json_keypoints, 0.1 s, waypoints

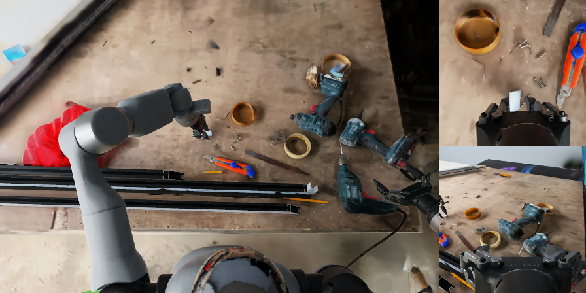R 303 -472 267, 77 30 -56, 36 -93 0, 102. L 534 47 14, 0 -31 -95, -100 -1 1, 30. Camera 54 29 1257, 33 -2 -94, -4 -100 1
{"right": {"points": [210.1, -507.1, 334.4, 281.0, -414.8, 267.0, 324.5, -528.5, 267.0]}, "left": {"points": [534.2, 84.7, 128.2, 508.6, 46.6, 14.5, 559.1, 47.3, 14.1]}}

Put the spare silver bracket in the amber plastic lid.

{"left": {"points": [536.4, 83.8, 129.8, 510.9, 46.3, 15.8, 562.3, 46.8, 15.7]}}
